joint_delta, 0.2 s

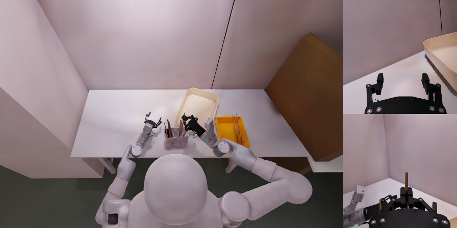R joints 83 70 -102 -123 78 -23 -9, 469 -75 313, 69 70 17, 71 -70 -4, 4. L joints -13 23 26 -94 -11 2 -1, 588 97 137, 90 -43 8, -39 -88 -26, 69. Camera -81 16 1206, 54 -2 -84, -4 -100 0

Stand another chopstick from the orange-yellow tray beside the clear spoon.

R473484482491463481434496
